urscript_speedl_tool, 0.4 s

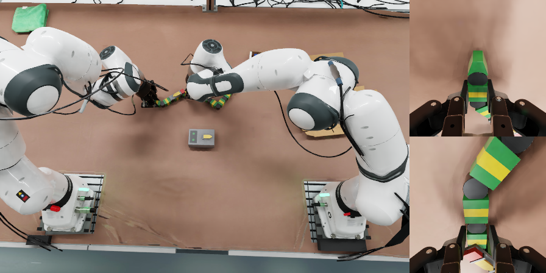R -88 1073 606, -31 95 1, -5 0 -100, 34. L -227 1073 562, 31 95 -4, 14 0 99, 25. Camera 1094, -1 94 35, 100 1 0

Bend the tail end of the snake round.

speedl(in_tool([0.001, -0.014, 0.000, 0.00, 0.00, 0.00]), a=5) # right
rq_move(156) # right
speedl(in_tool([0.001, 0.008, 0.000, 0.10, 0.00, 0.29]), a=5) # left
rq_move(254) # left
